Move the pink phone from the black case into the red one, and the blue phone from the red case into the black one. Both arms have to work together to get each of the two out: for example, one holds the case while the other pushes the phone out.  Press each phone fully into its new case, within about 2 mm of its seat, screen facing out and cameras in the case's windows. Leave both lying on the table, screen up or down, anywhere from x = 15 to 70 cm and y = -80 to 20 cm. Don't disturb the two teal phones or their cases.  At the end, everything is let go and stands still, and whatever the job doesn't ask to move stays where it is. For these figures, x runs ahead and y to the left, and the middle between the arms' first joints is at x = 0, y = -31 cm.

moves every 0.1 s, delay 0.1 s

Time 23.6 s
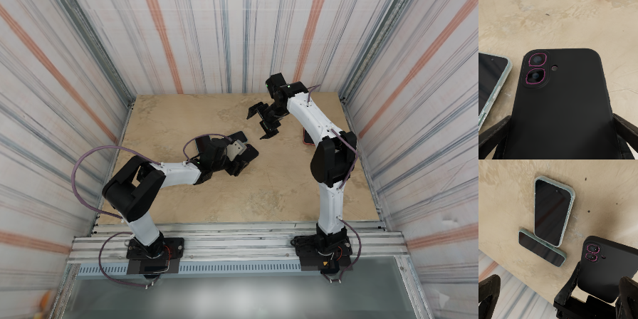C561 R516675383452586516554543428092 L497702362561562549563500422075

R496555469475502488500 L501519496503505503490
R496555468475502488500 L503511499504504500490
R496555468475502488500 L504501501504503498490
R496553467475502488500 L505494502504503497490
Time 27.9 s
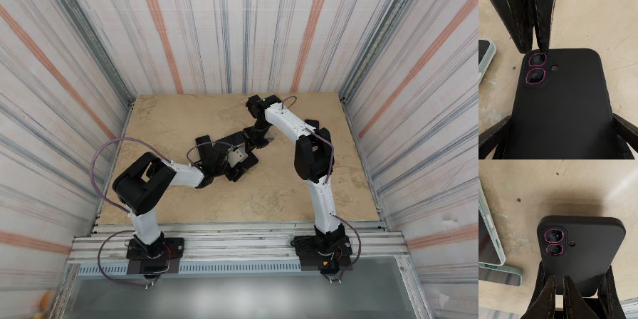C561 R510695369467594487557509419003 L496710361560564548559506419075

R496514508503498502500 L501497500
R495510509504498503500 L501497500
R495509509504498502500 L501498500
R496507508504498502500 L501498500
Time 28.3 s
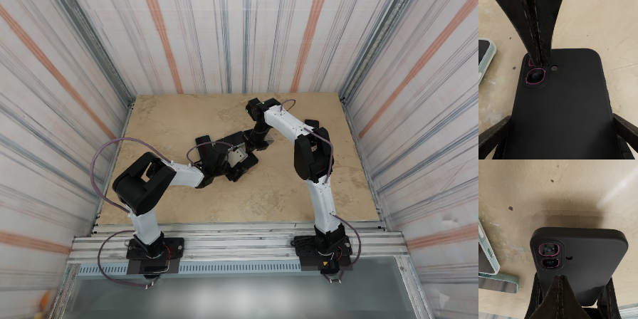C561 R510699369468594487558508419000 L496710361560564548559506419075

R496505508504498502500 L501498500
R496504507504498502500 L501498500
R496504507503499502500 L501498500
R496503507503499502500 L501498500
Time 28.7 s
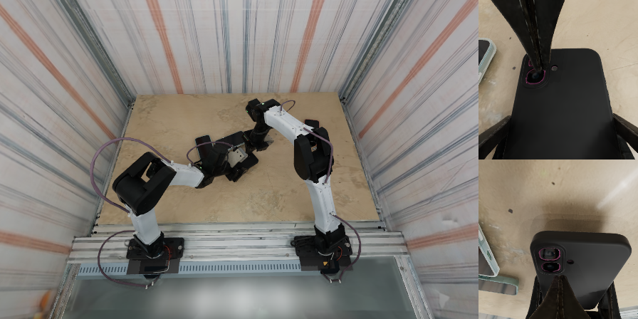C561 R510699369467594487558509419000 L496710361560564548559506419075

R496503507503499502500 L501498500
R496503507503499502500 L500498500
R496503507504499502500 L500498500
R496503507503499502500 L500498500
R496502507503499502500 L500498501
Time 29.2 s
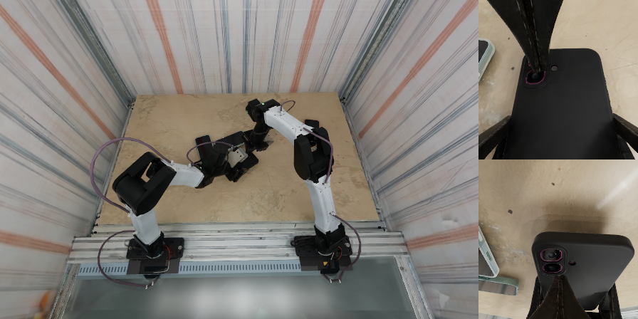C561 R510700369467594487558509419000 L496710360560564547558505419075

R496501508504499502500 L500498501
R496501507504499502500 L500498501
R496501507504499502500 L500498500
R496501507503499502500 L500498500
R496500507503499502500 L500498500
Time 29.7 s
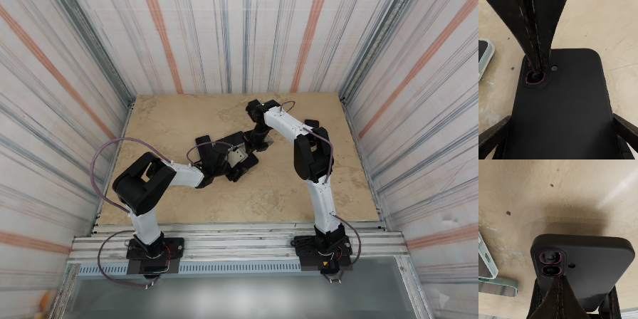C561 R510700369467594487558509419000 L496710360560564547558505419075

R496500508504499502500 L500498501
R496500508504499502500
R496500508504499502500
R496500508504499502500
R496500507504499502500
R496500506503499502500
R497500505
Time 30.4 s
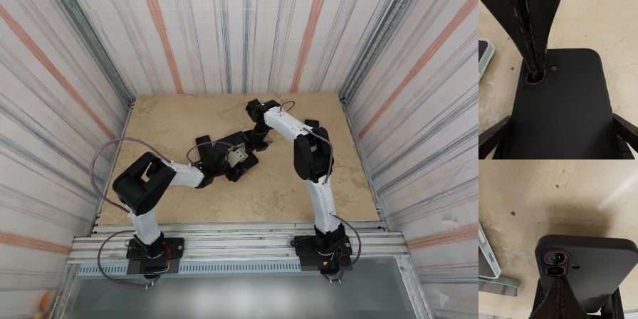C561 R509700370467594488558510419000 L496710360560564547558505419075

R498500503
R498500503
R498500503
R498500503
R498500503
R498500503
R499500502
R499500502
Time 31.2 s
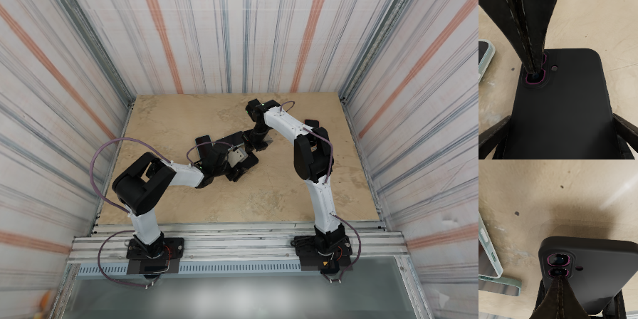C561 R509700370466593489558511419000 L497709360561564548558505419075

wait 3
R500503501
R500507501
R501510500 L500498501
R502512499 L501496501501500499490
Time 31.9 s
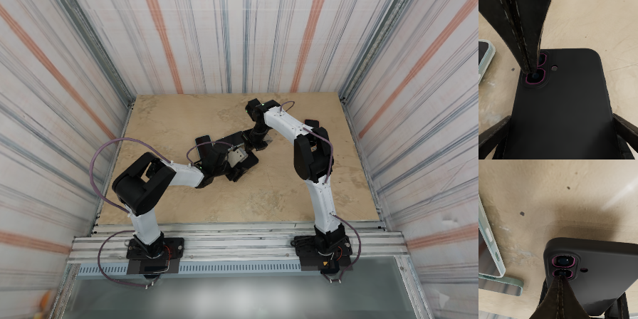C561 R509701371466593490558513420000 L497709360561564548558505419075

R502513498498500499500 L502494502
R502512499 L503493503502501498490
R503513498 L504490504503501497490
R504514497498500498500 L505487506504501496490
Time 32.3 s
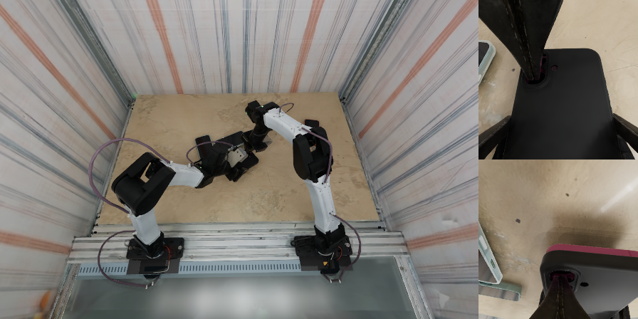C561 R509703371466593490559513420000 L496709360561564548558505419075

R505517497497500498500 L508480507506501495490
R506518496497501497500 L510474510508501493490
R508522496496501497500 L513467512510501492490
R509524495495501496500 L515458515513501490490
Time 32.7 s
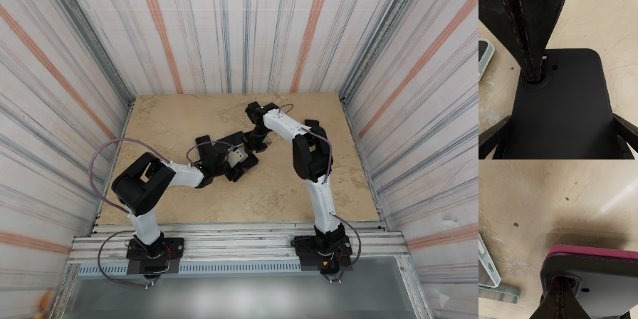C561 R509704371466593489559513420000 L496709360560564547558505419075

R510525494494501495500 L517450518515502487490
R511527492494500495500 L519442521518502486490
R512528492494500494500 L521435522520502484490
R513529492494500494500 L523429523522502483490
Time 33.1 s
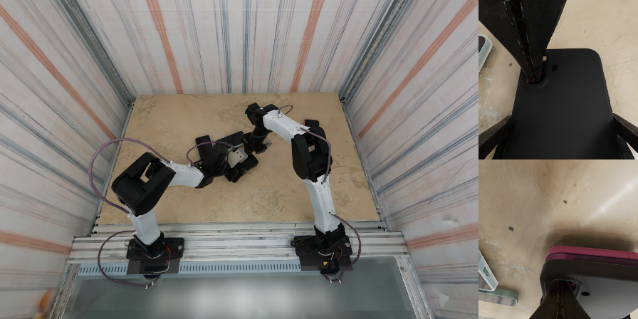C561 R509706371465593488559512420000 L496710359560565546558504419075

R513528492494500493500 L523429524522502483490
R513528492494500493500 L522429524522502483490
R513527492494500493500 L522429525522502482490
R513526492494501493500 L522428525522502482490
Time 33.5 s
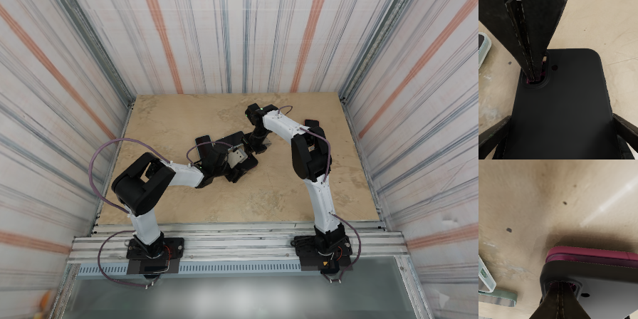C561 R509706371465593488560512421000 L496710359560566546558504419075

R513526492494501493500 L523428525522502482490
R513526492494501493500 L524428524522502482490
R513526492494501493500 L524428524523502482490
R513526492494501493500 L524428524522502482490
R513526492494501493500 L523428525522502482490
R515528492494501493500 L524421527524502481490
R516531491493501492500 L526414528526502479490
R515530491493501492500 L526416527526502480490
R515528492494501492500 L525421526525502481490
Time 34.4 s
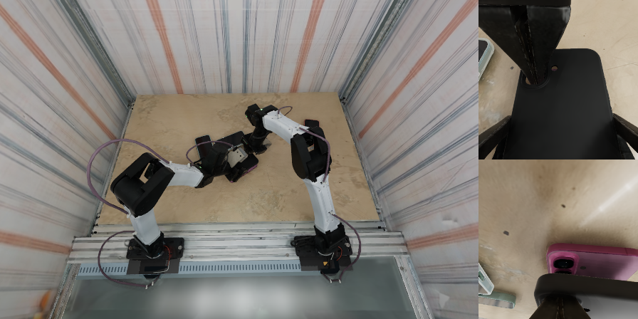C561 R509707370465593487560511421000 L496709360560565547558505419075

R515528492494501492500 L524421526525502481490
R516528492494501492500 L524421527525502481490
R516528492494501492500 L524421527525502481490
R515528491494501492500 L524421526525502481490
R515528491494501492500 L524421526525502481490
R516529492493501492500 L524421526525502481490
R513520493495501493500 L521430524522502483490
R510512494496501495500 L519439521519501485490
R507503495497501496500 L516450518516501487490
R504495497499501497500 L514460515513501489490
R502486499500502498500 L511470512511501492490
R502478501501502499500 L508481509508501494490
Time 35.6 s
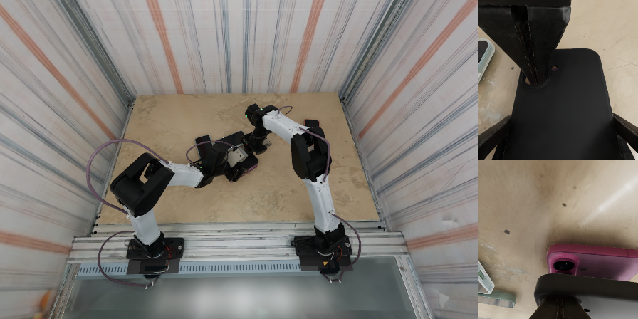C561 R509707371465593487560512421000 L496708360560564547558505419075

R507466503 L506491506505500496490
R512456504 L503502503502500498490
R517447505503502501500 L501509501500500500490
R521443503504502502500 L496522495495500504490
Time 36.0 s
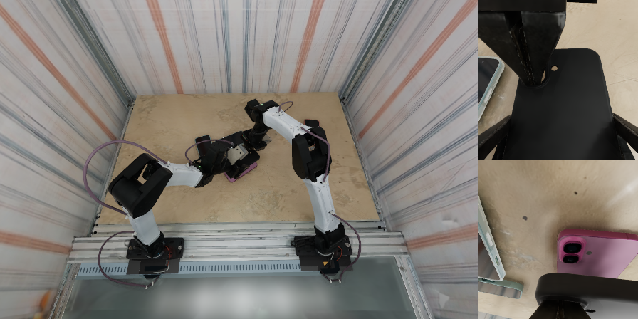C561 R509701372466593489560513421000 L498704362563559551558507419075

R522444502508501505500 L494530492493500506490
R520439502512501508500 L492531491492500506490
R515443500513500508500 L492531491492500506490
R510453499511500508500 L492531491492500506490
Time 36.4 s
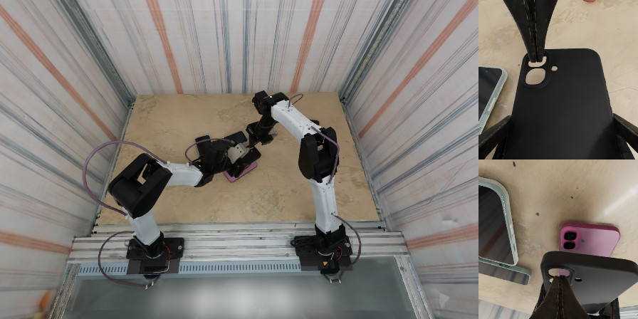C561 R514691374464593495559519421000 L499702363564557551558507419075

R504469501508500507500 L493532491492500506490
R502480501505500505500 L493532491492499507490
R501482501504500505500 L493531491492499506490
R500481501504500505500 L492531492493499506490
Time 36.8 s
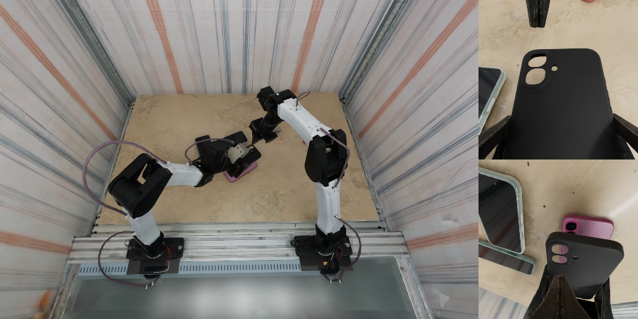C561 R516686374462592499559524423000 L499702363565557551558507419075

R501481501504501505500 L492531492493499507490
R501481500503501505500 L492531492492499507490
R501481500503501505500 L492531492492499506490
R501480500503501505500 L492531492492499506490
